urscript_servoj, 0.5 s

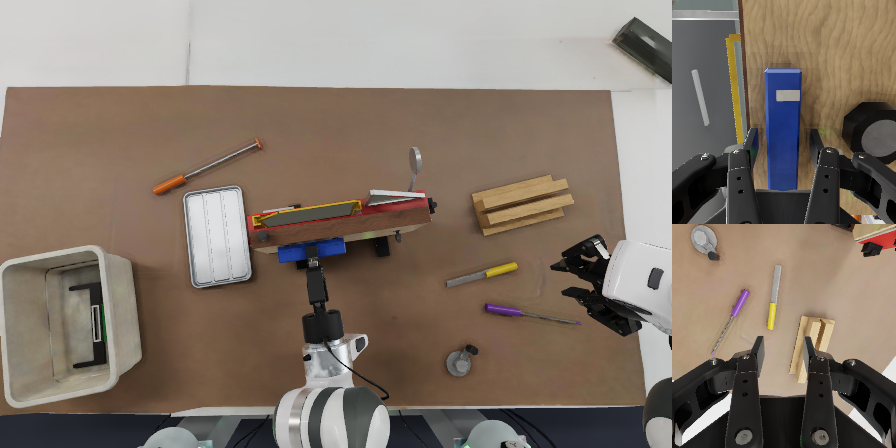R joints 15 -27 -9 -125 -2 105 -104, 438 -357 334, 8 3 -100, 91 40 9, 39. L joints 44 -31 -102 -135 96 127 -62, 488 44 210, 99 15 1, 1 0 -100, 50. Camera 451 16 885, 13 -3 -99, -1 -100 3
servoj([0.2644, -0.4727, -0.1540, -2.1874, -0.0398, 1.8285, -1.8131]) # right
rq_move(142) # right
servoj([0.7662, -0.5378, -1.7735, -2.3579, 1.6778, 2.2234, -1.0859]) # left
rq_move(112) # left

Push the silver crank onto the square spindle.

rq_move(140) # right
servoj([0.6456, -0.5167, -1.7226, -2.4048, 1.6254, 2.1771, -1.0499]) # left
rq_move(110) # left
